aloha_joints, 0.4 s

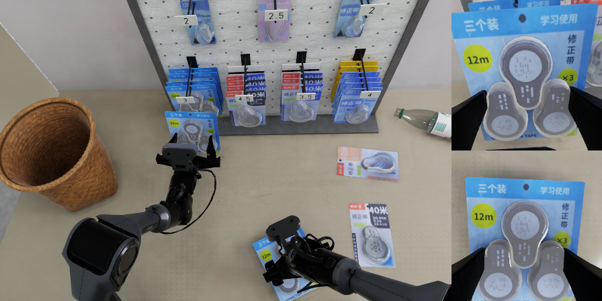R joints 60 97 -45 -6 34 33, 171 -58 55, 15 8 -99, 47 -88 0, 87. L joints -21 106 -39 -24 -53 16, 455 204 162, 98 -2 -18, -3 -100 -3, 90. Camera 4 -2 927, 48 13 -87, 8 -99 -11
[-0.360, 1.843, -0.681, -0.423, -0.922, 0.277, 0.90, 1.055, 1.694, -0.788, -0.096, 0.598, 0.570, 0.87]

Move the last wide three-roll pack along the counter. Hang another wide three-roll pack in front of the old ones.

[-0.358, 1.819, -0.689, -0.417, -0.944, 0.275, 0.49, 1.060, 1.675, -0.775, -0.111, 0.586, 0.580, 0.46]
